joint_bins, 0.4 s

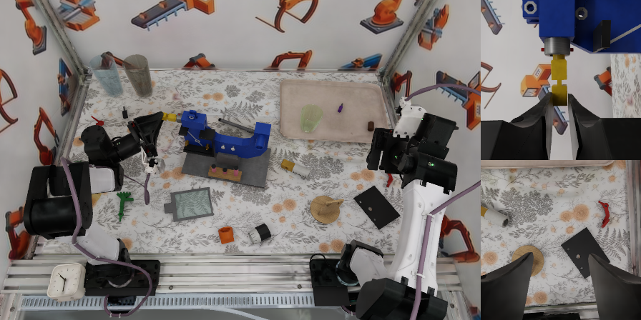R joints -22 55 61 -52 -13 -13, 240 -374 233, 70 -6 -71, -9 -100 0, 63. L joints 6 92 28 63 65 91, 386 212 197, 54 -84 1, -2 -2 -100, 16. Camera -172 7 954, 49 -2 -87, -1 -100 2

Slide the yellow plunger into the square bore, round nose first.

128 128 128 128 128 128 167 131 124 128 123 129 129 0
